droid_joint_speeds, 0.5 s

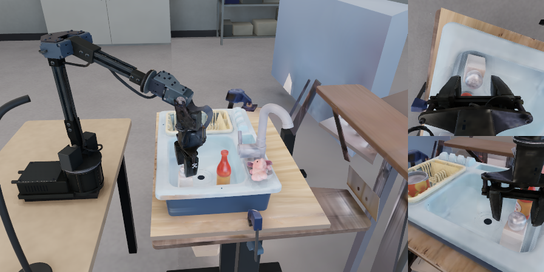R joints -22 -2 21 0 70 -41, 260 -105 110, 1 -1 -100, -32 95 -1, 41. Camera 256 -690 530, 6 86 -51, 100 -7 0

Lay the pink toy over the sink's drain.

[-0.09, 0.13, -0.43, 0.26, 0.11, -0.73, 0.18]
